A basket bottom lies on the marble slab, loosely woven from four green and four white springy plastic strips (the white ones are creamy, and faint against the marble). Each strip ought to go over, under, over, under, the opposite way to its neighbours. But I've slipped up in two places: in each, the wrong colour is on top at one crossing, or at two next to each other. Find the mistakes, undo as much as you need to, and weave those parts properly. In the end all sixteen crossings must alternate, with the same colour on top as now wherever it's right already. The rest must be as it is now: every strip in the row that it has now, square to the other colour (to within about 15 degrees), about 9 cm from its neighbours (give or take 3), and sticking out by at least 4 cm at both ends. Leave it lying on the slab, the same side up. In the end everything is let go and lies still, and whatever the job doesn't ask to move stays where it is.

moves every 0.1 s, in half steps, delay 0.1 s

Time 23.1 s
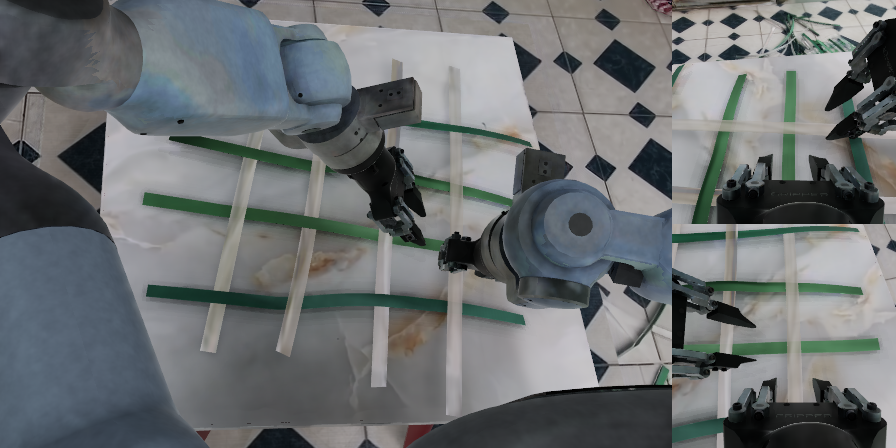C558 R574709360504593537599500489040e659627317 L564710373562579497494501400040e460596330

hold
hold
hold
hold
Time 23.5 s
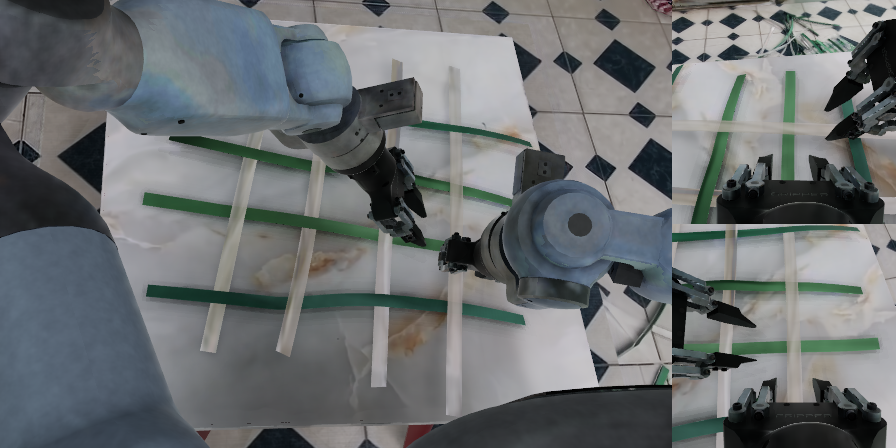C558 R574709360504593537599500489040e659627318 L564710373562579497494501400040e460597330

hold
R500510500 L502516500
R502520500 L502532500
R502524498 L500536498
R500524496e495486512 L498530500
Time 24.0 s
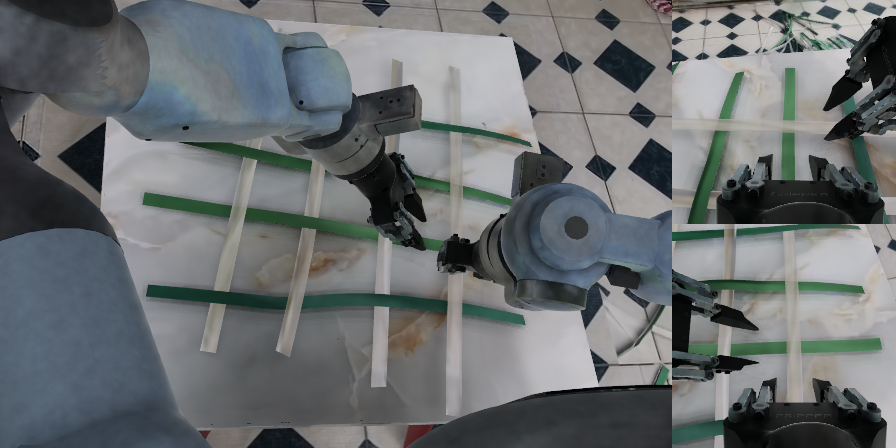C558 R575711361504593537599500489040e659627318 L565713373562578497493501400040e462599330

R500520498e495480516 L500522502
R502512502 L498518502e496524496
R500508500 L498514502e494524496
R498506500 L500512502
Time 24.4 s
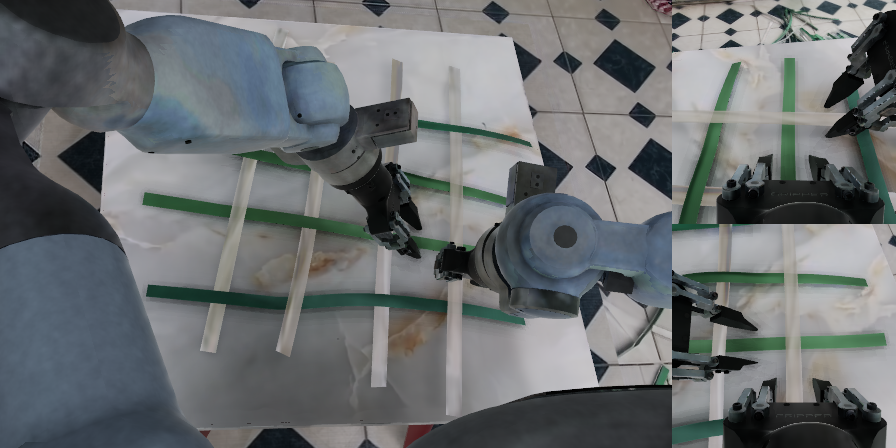C558 R575715360504593537599500489040e659625319 L565717373561579497492502400040e462602330

R500504500500500500469e497486510 L498508502498498500468
R500504498498500500469e497486510 L496506500500498502468
R500498502500498500478 L494506502500498502478
R498500500500498500493 L496506500500500502494
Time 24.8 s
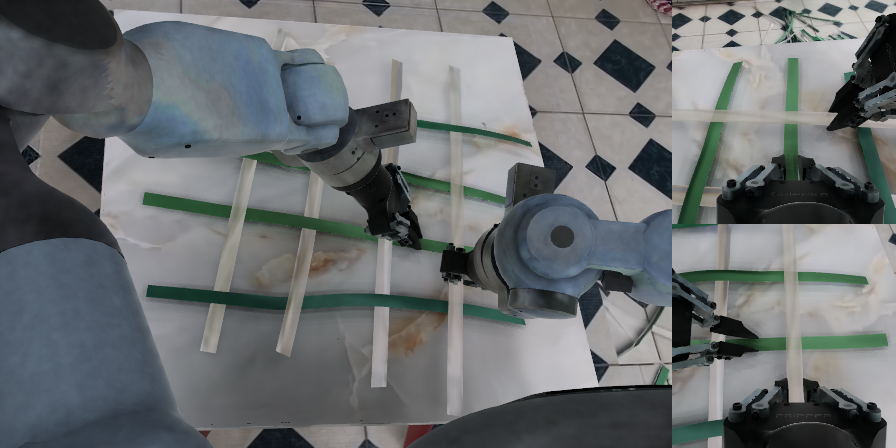C558 R575715360504593536599500489017e658623321 L565718373562578497493501400015e462604330

R500500500500500500493 L494506500500500502494
R500500500500500500493 L494506500500500500494
L496504500
L496504500
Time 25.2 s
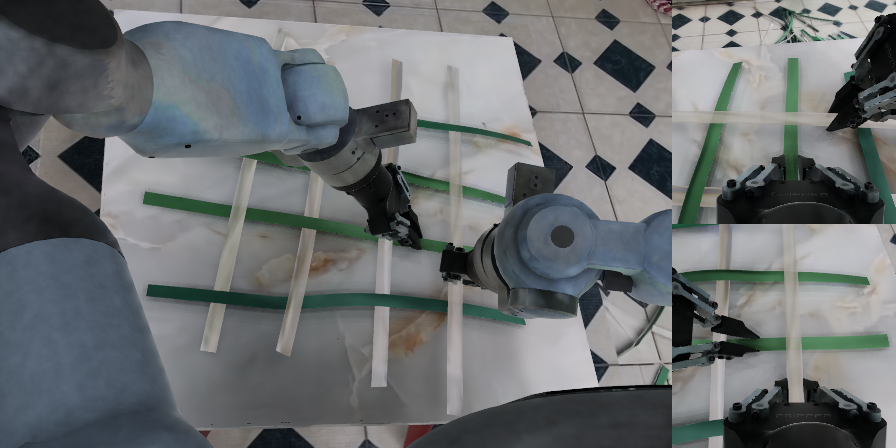C558 R575715360504593536599500489017e658623321 L565718373562578497493501400015e462604330

L496504500
L496504500
L496504500
L496504500
L496504500
L496504500
L496504500
L496504500
L496504500
L496504500
L496504500
R514500499500492500490 L496502500
R530500498500486500490 L496500500
R556500497500478498490 L496500500
R564498497500470500490 L496500500
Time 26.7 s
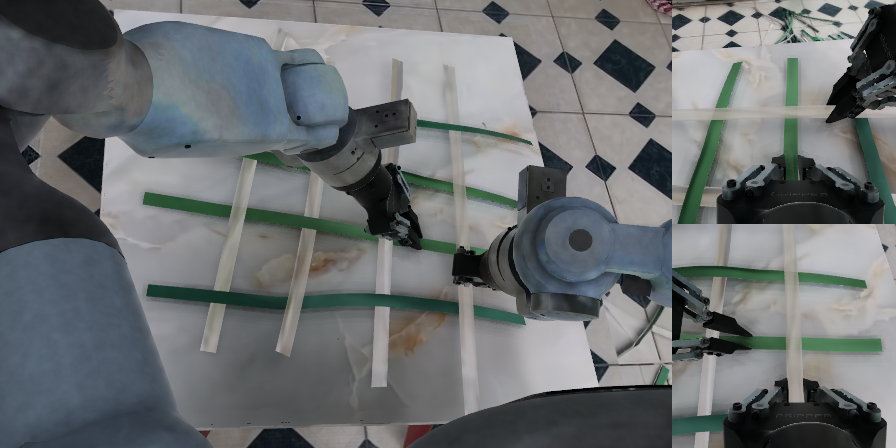C558 R577716360502593536600500495017e662621318 L565718373562578497493502400015e462604330

R544498496500482500490
R544498498500482500490
R552498499500472502490
R552500503500486498490
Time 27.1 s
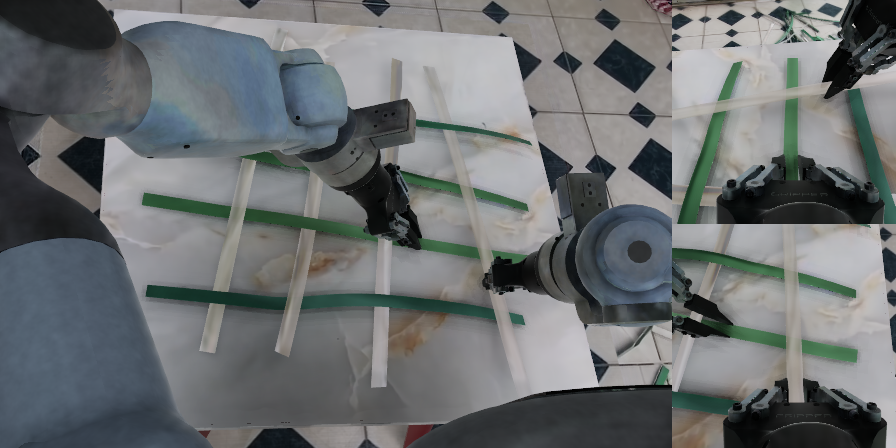C558 R589715360494593536599501516017e673613307 L565718373562578497493501400015e462604330

R546500502500484498490
R556500505500470500490
R554502505500484498490 Le492510496
R548500507500486500490 Le492512496
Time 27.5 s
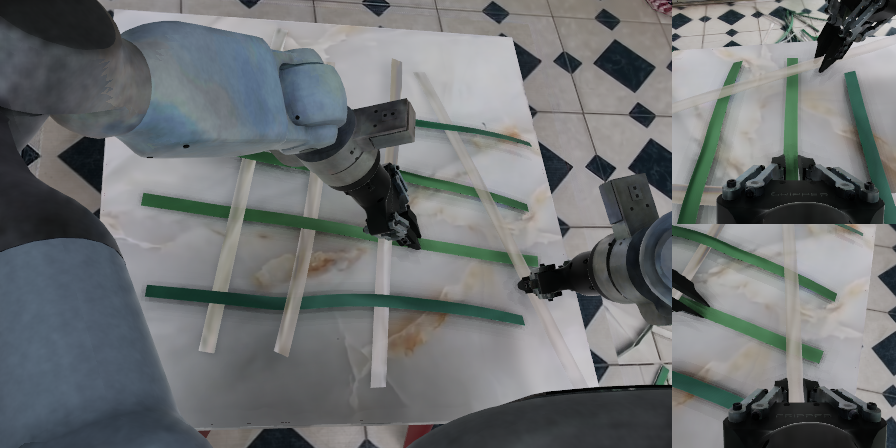C558 R600715361489593535595500531017e680606297 L565718373562579497493501400015e462604330

R548498507500476502490
R558502509500486498490
R540502508500488498490
R534500506500484500490
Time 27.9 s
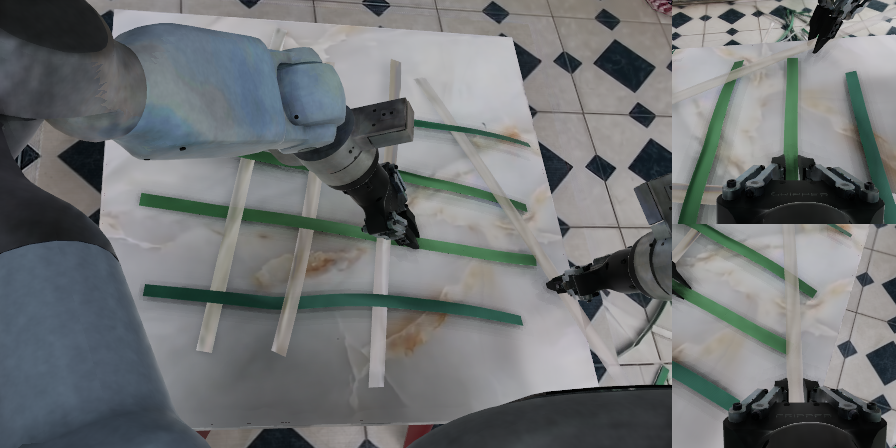C558 R608715362484593533590500544017e684602289 L565718373562579497493501400015e461605329

R538500508500488500490
R530500506500492500490
R522500505500492500490
R520500503
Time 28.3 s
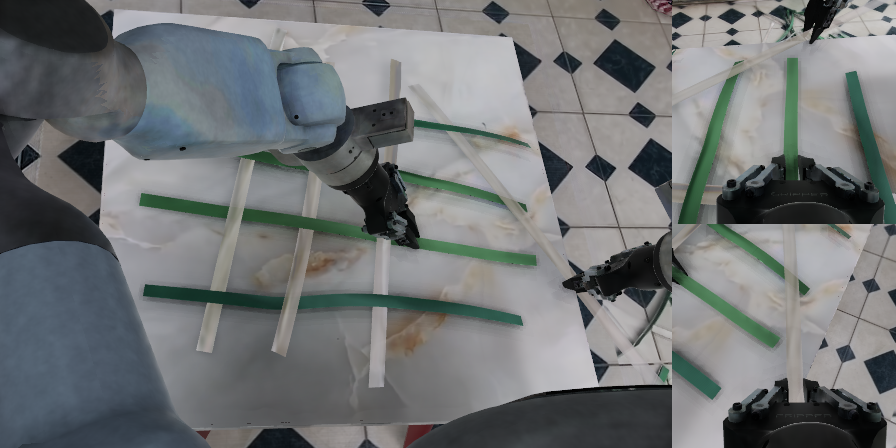C558 R614715363481593532585500552017e685600286 L565718373562578497493501400015e461605329

R512500503
R504500500 L502494498499500490490
L502490498497500480490
L500490502499498482490e473532481
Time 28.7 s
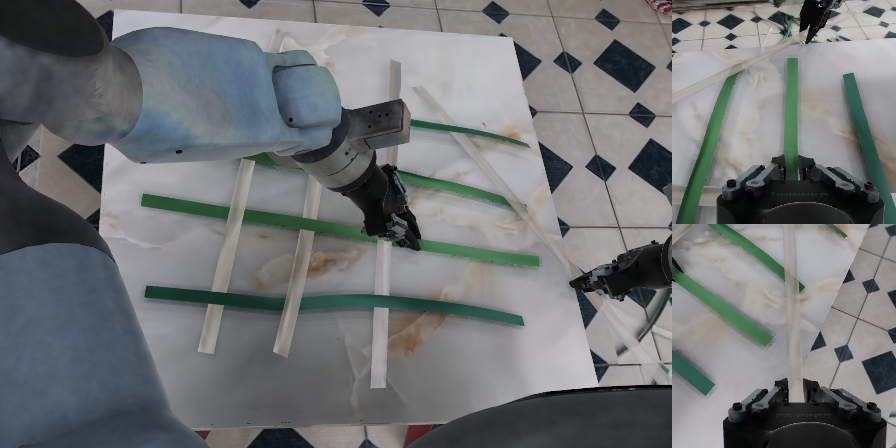C558 R616715363481593531585500553017e685599285 L565717372565576496493501400015e460606329

Re498488508 L500488506499498482490e475534481
Re497488510 L502484504499500476490
L500486508499498482490
L502490508500498492490
